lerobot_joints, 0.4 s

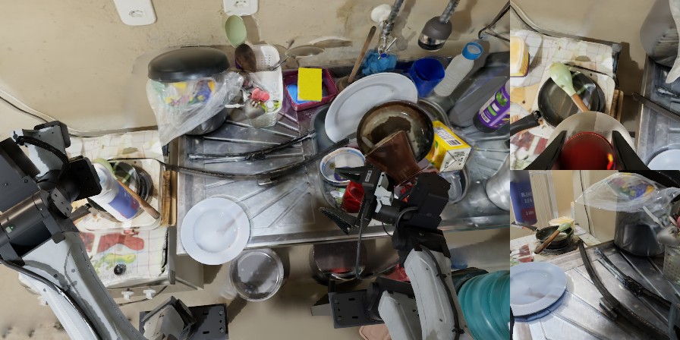R joints -19 53 21 1 -77 -29, 236 -136 191, 49 87 -11, 87 -49 -2, 97. L joints 32 70 85 -63 15 14, 287 357 311, 69 12 -72, 19 -98 3, 27. Camera 3 46 884, 40 -2 -92, -9 -100 -1
{"right_j1.pos": -18.7, "right_j2.pos": 52.7, "right_j3.pos": 20.6, "right_j4.pos": 1.3, "right_j5.pos": -77.4, "right_j6.pos": -28.8, "right_grip.pos": 99, "left_j1.pos": 31.8, "left_j2.pos": 70.5, "left_j3.pos": 85.3, "left_j4.pos": -62.9, "left_j5.pos": 15.4, "left_j6.pos": 14.4, "left_grip.pos": 27}

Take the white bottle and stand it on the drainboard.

{"right_j1.pos": -18.7, "right_j2.pos": 52.7, "right_j3.pos": 20.6, "right_j4.pos": 1.3, "right_j5.pos": -77.4, "right_j6.pos": -28.8, "right_grip.pos": 100, "left_j1.pos": 19.6, "left_j2.pos": 63.5, "left_j3.pos": 83.0, "left_j4.pos": -62.4, "left_j5.pos": 14.8, "left_j6.pos": 12.9, "left_grip.pos": 0}
